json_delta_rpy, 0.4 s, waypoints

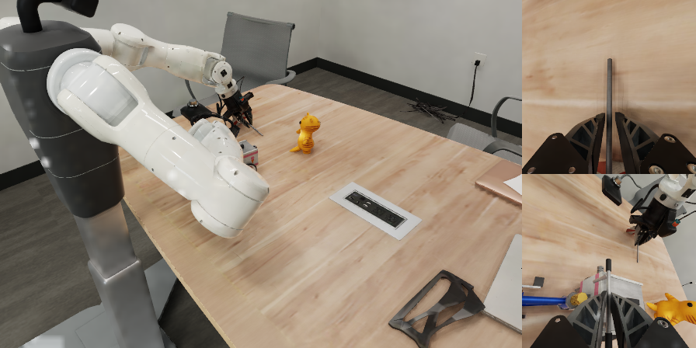R 382 -54 114, 60 53 -59, 75 -14 65, 5. L 646 149 29, 39 -20 -90, -91 6 -41, 12. Camera -241 -856 752, 56 59 -58, 72 -69 0

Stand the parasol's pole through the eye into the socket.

{"right": {"position": {"x": 0.4, "y": -1.8, "z": -1.5}, "rotation": {"roll": -0.3, "pitch": 0.1, "yaw": -0.2}, "grip": 0.00}, "left": {"position": {"x": 0.1, "y": -0.3, "z": 3.6}, "grip": 0.00}}
